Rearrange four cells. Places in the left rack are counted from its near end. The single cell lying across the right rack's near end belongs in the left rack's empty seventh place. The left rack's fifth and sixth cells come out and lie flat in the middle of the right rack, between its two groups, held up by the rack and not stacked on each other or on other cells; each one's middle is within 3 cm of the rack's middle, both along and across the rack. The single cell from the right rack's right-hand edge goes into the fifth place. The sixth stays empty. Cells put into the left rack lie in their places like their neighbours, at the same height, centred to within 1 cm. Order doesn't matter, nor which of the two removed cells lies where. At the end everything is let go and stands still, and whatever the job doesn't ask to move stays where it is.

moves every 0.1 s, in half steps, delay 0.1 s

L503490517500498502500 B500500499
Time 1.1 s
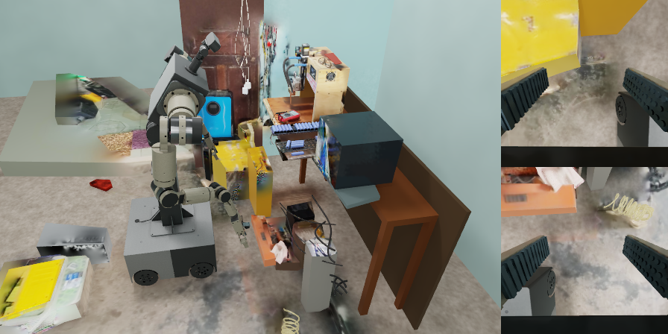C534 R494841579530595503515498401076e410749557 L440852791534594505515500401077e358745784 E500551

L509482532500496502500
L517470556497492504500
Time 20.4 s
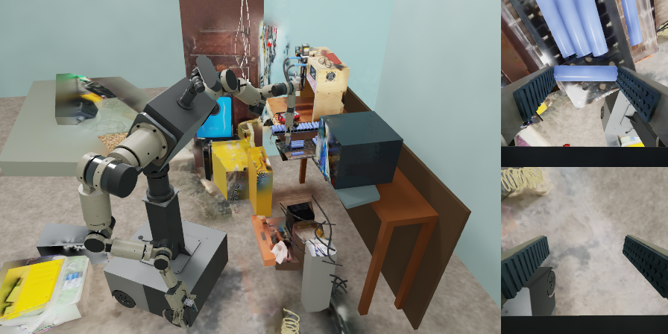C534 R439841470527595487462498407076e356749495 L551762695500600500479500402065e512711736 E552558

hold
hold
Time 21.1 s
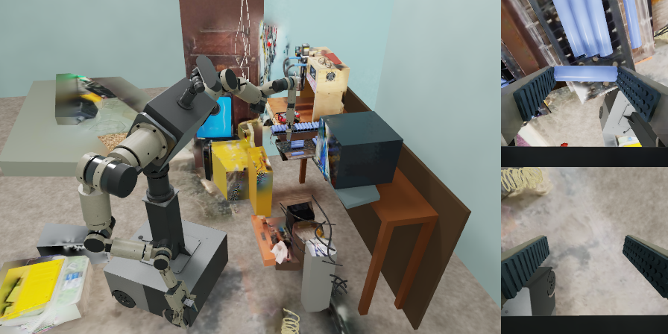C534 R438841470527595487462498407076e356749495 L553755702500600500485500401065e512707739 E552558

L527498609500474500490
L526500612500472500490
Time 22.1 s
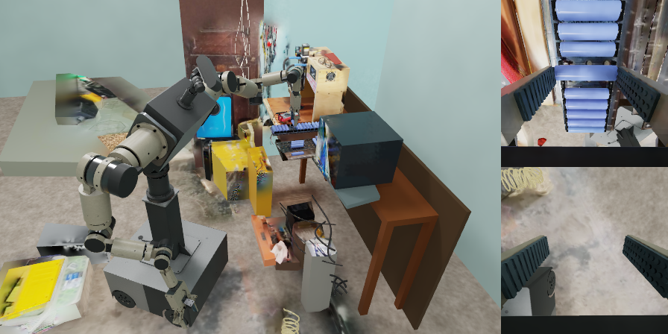C534 R439841470527595487462498407076e356749494 L562758740500600500517500401065e504702749 E552558

hold
L501514498
L502526496
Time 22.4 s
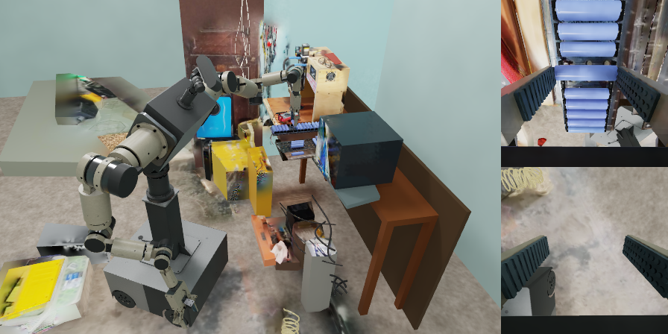C534 R439841470527595487462498407076e356749494 L563759740500600500517500401065e504702749 E552558

L499526497
L498522499
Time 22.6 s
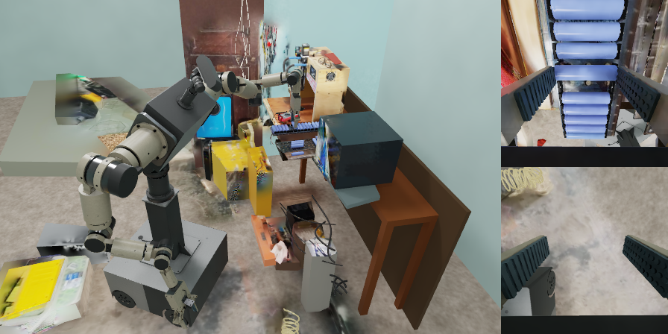C534 R439841470527595487462498407076e356749494 L563762740500600500517500401065e503703749 E552558

L498516499
L500512500
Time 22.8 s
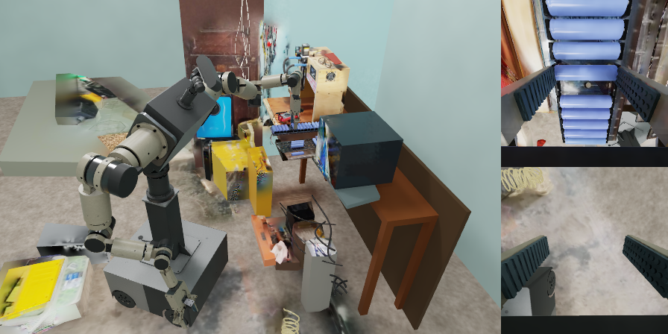C534 R439841470527595487462498407076e356749494 L563764740500600500517500401065e503705749 E552558

L500506500500500500514
L498500499499500502511
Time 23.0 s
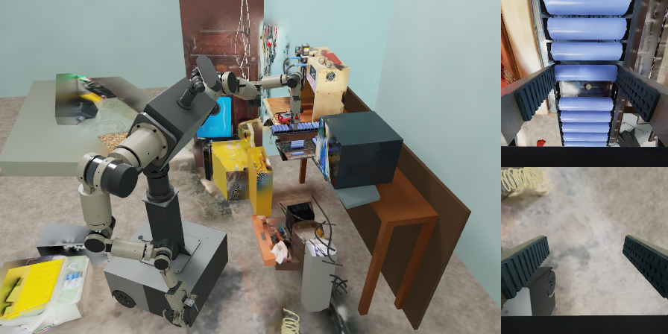C534 R439841470527595487462498407076e356749494 L563765740500600500517500401065e503705749 E552558

L500500500499500502509
hold
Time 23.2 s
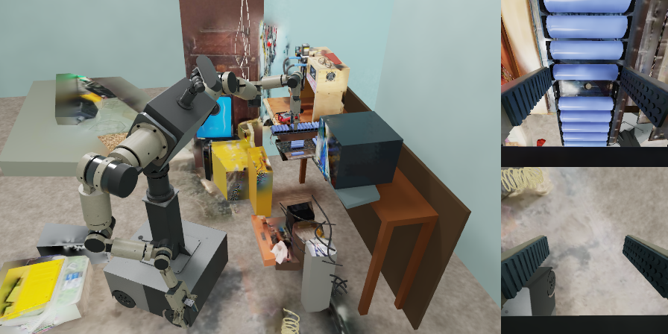C534 R439841470527595487462498407076e356749494 L562765740499600500517500401074e503705748 E552558

hold
hold
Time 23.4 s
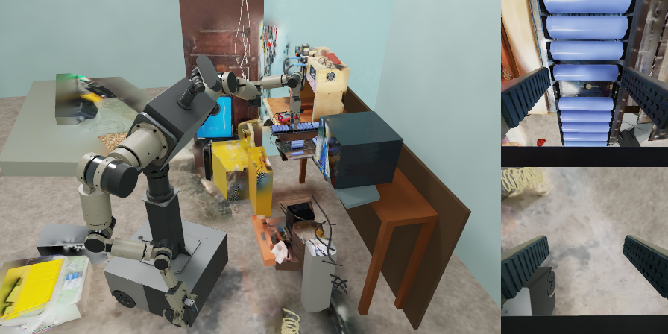C534 R439841470527595487462498407076e356749494 L563765740499600500517500401074e503705748 E552558

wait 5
L500486500
L500472500
L478472496
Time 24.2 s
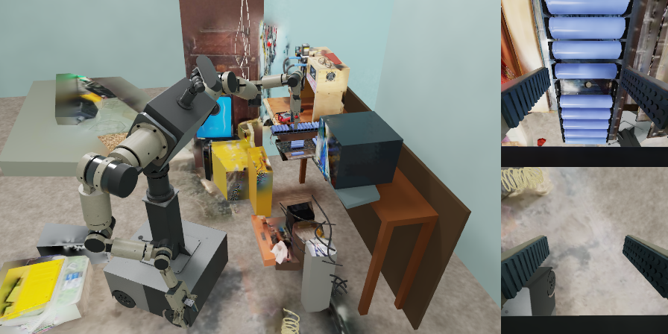C534 R439841470527595487462498407076e356749494 L562763740499600500517500401074e503704749 E552558

L455476492
L459490493
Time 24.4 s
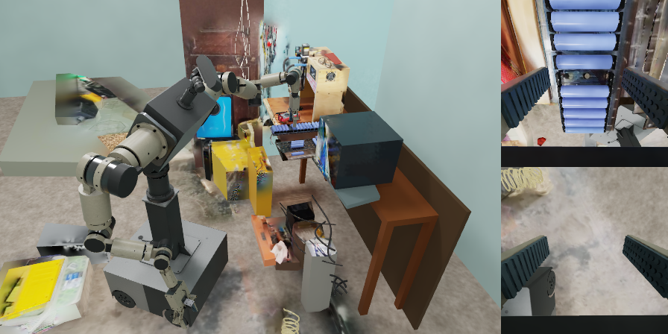C534 R439841470527595487462498407076e356749494 L559759739500600500517500401074e502704749 E552558

L467500495
L482502496
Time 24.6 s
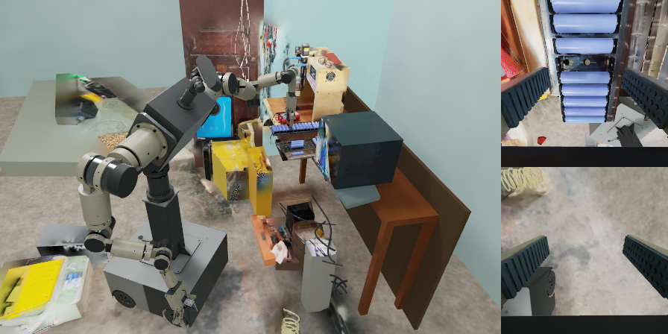C534 R439841470527595487462498407076e356749494 L554759738500600500517500401074e499706750 E552558

hold
hold
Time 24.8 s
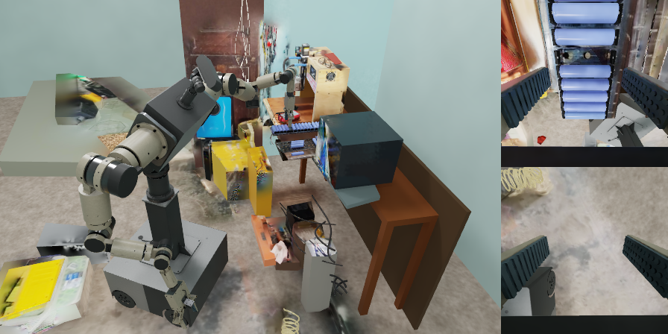C534 R439841470527595487462498407076e356749494 L554759738500600500517500401074e498707750 E552558

hold
L499512502499498497500
L499524502
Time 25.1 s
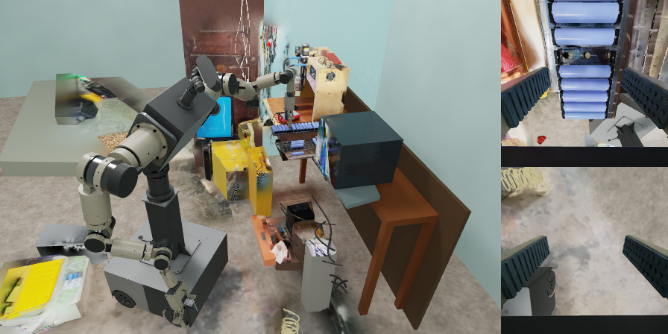C534 R439841470527595487462498407076e356749494 L554759738500600500517500402074e498708750 E552558

L497524501
L500518500
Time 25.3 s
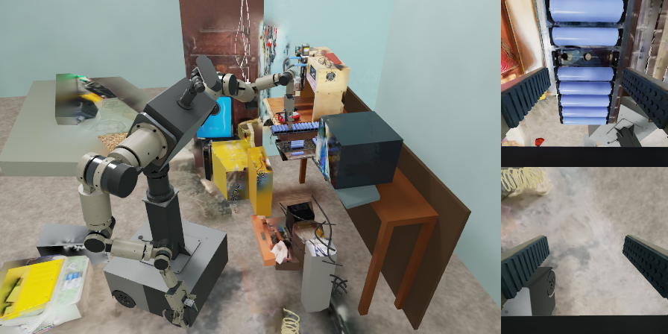C534 R439841470527595487462498407076e356749494 L554762738501600500518499402074e497710750 E552558

L500514500
L497512501
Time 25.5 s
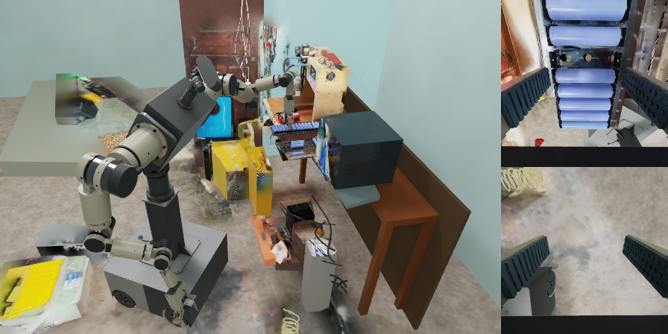C534 R439841470527595487462498407076e356749494 L554764738501600500518499402074e496710750 E552558

L500506500500500500480
L500502500500500500480
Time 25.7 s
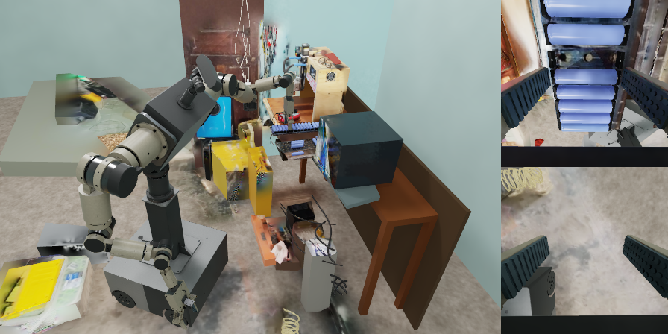C534 R439841470527595487462498407076e356749494 L553765738501600500518499402070e496711750 E552558

L500500500500500500486
L500500500500500500491
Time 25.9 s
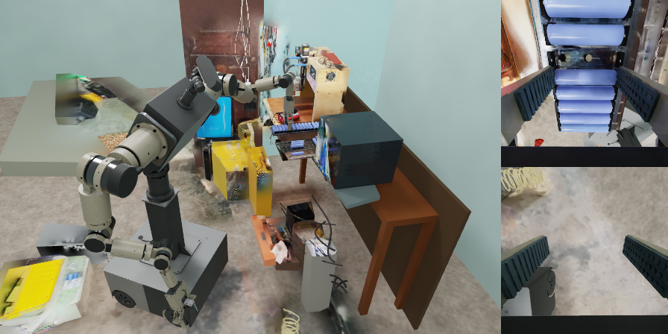C534 R439841470527595487462498407076e356749494 L553765738501600500518499402065e496711750 E552558

L500500500500500500491
L500500500500500500491
L500494500
L500488500
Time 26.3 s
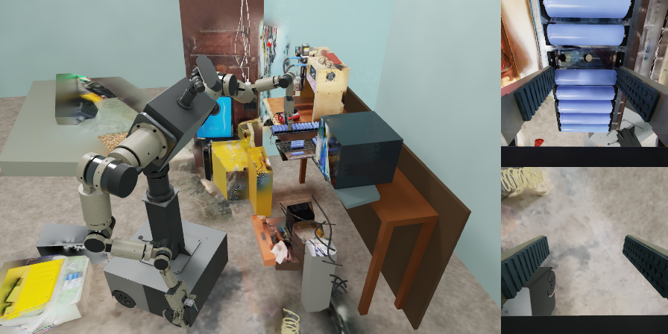C534 R439841470527595487462498407076e356749494 L553765738501600500518499402065e496711750 E552558

L500476500
L500466500
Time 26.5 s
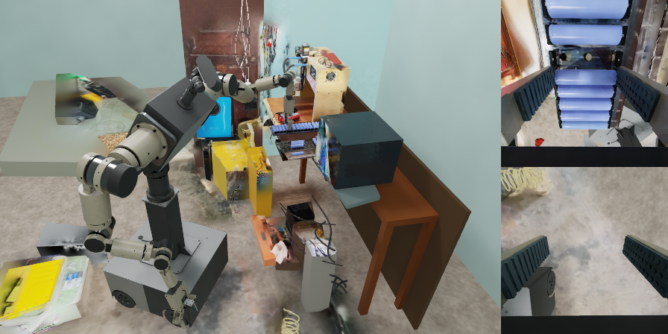C534 R439841470527595487462498407076e356749494 L553763738501600500518499402065e497710750 E552558

L502480501
hold
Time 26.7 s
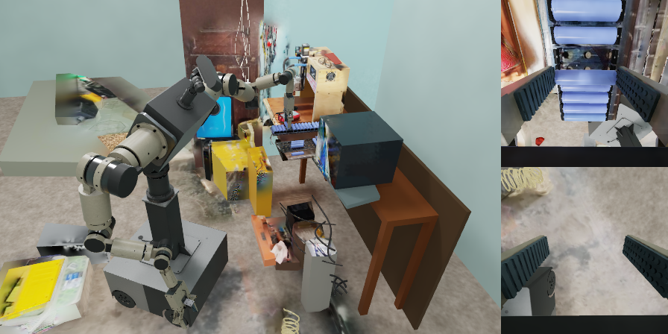C534 R439841470527595487462498407076e356749494 L553759738501600500518499402065e497709750 E552558

hold
hold
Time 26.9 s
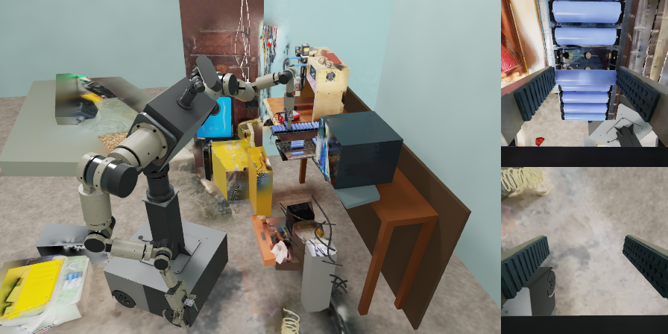C534 R439841470527595487462498407076e356749494 L553759738501600500518499402065e498708750 E552558

L502486496
L506472492
L531478464503500490490
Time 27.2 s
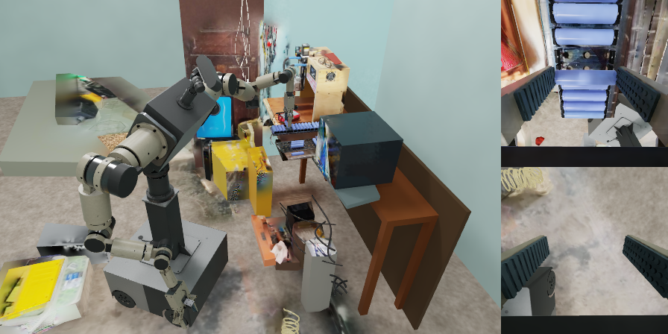C534 R439841470527595487462498407076e356749494 L554756737501600500518499402065e499707750 E552558

L553488437504500482490
L564494420505500480490
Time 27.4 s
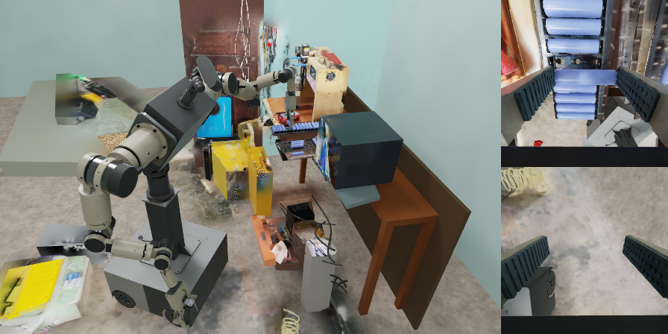C534 R439841470527595487462498407076e356749494 L559755731508600501518500402065e502706749 E552558

L571498410504498478490
L574498407504498478490
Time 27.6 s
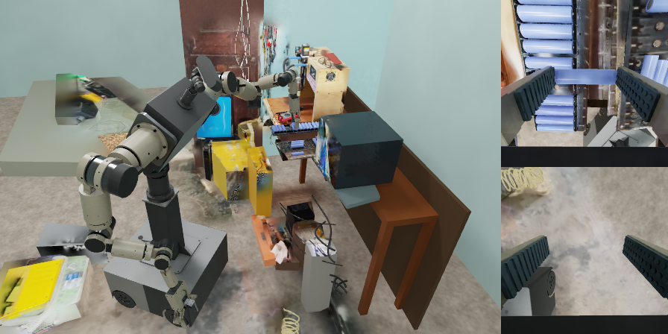C534 R439841470527595487463498407076e356749494 L565755724514599503519500402065e505706746 E552558

L575500405504498478490
L566508415503500479490
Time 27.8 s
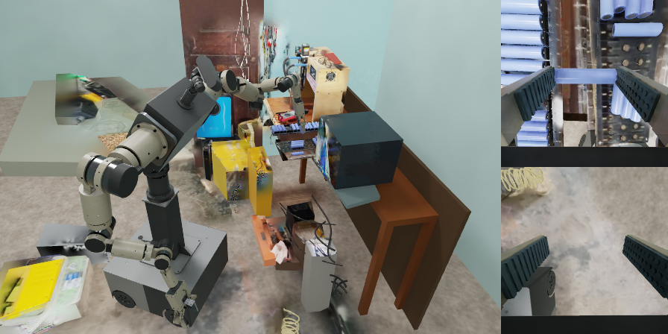C534 R439841470527595487463498407076e356749494 L574755714523597505521501402065e509707742 E552558

L558518424503500481490
L534534452501500489490
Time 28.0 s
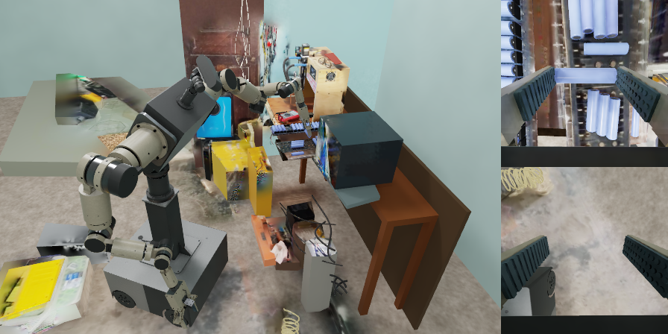C534 R439841470527595487463498407076e356749494 L581756705531595507521500402065e513709736 E552558

L511544481e494534479
L500538496e490528488
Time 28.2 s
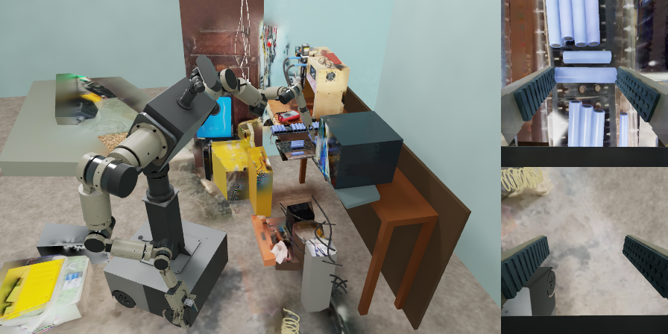C534 R438841470527595487462498407076e356749494 L585761700534594507520500402065e514713732 E552558

L498528499
L499520502
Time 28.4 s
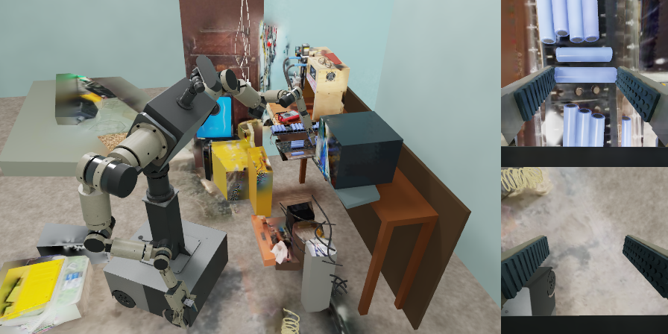C534 R438841470527595487462498407076e356749494 L585764699534594507520500402065e513715731 E552558

L497514501
L498508499500500500514
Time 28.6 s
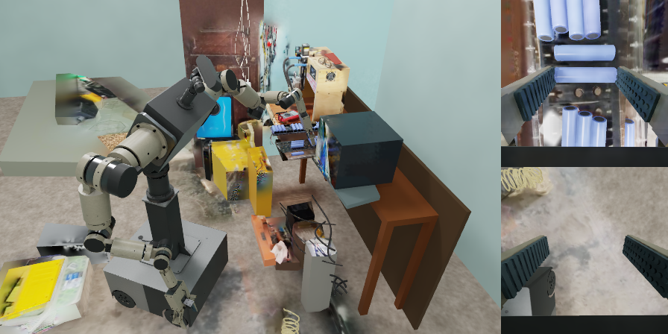C534 R438841470527595487462498407076e356749494 L585766699533594507520500402065e513716731 E552558

L500502500500500500511
L499500502500500500509
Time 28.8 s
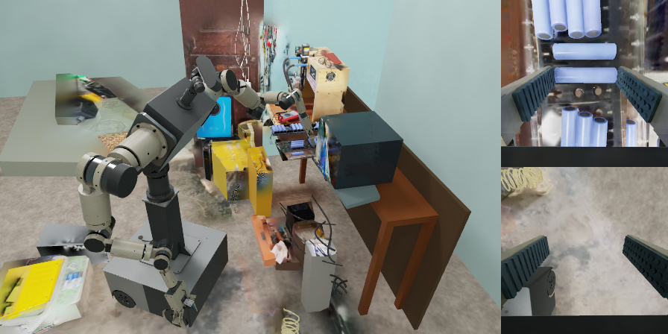C534 R438841470527595487462498407076e356749494 L585766699534594507520500402072e512716731 E552558

hold
hold
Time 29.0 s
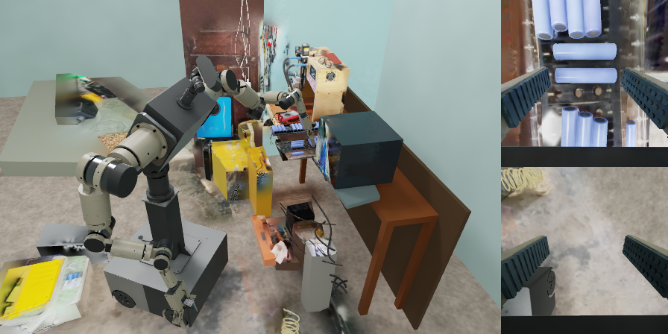C534 R438841470527595487462498407076e356749494 L585766699534594507520500402074e512716732 E552558

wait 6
L500484500
L500466500
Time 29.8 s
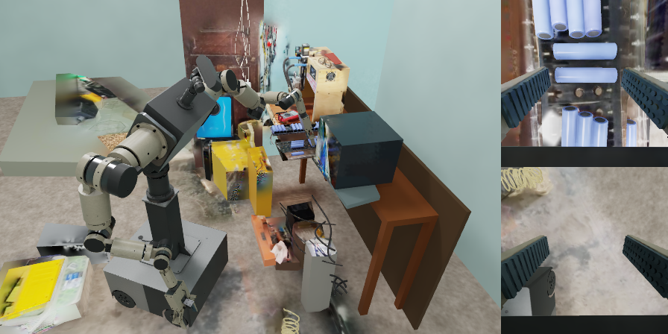C534 R438841470527595487462498407076e356749494 L584765699533594507520500402074e513715732 E552558

L491464487505524504500
L481466475507546508500
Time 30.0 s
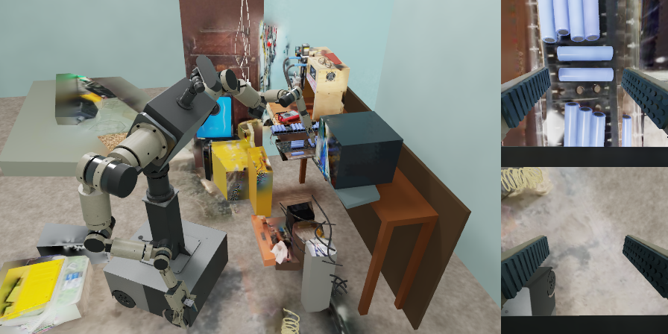C534 R438841470527595487462498407076e356749494 L583761698532595505512502401074e514713732 E552558

L473478469507558512500
L467490466508568515500
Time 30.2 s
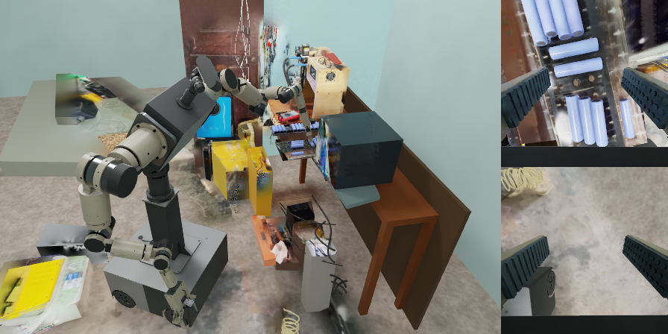C534 R438841470527595487462498407076e356749494 L580758694528596501488505401074e516709733 E552558

L469494467509570513500
L469498467511568514500e517490484
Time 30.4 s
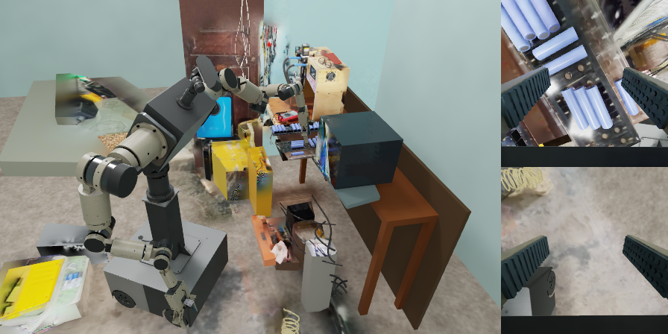C534 R438841470527595487462498407076e356749494 L576758691522597497461507408074e517707733 E552558

L468500465511568514500e519496474
L468498460508570515500
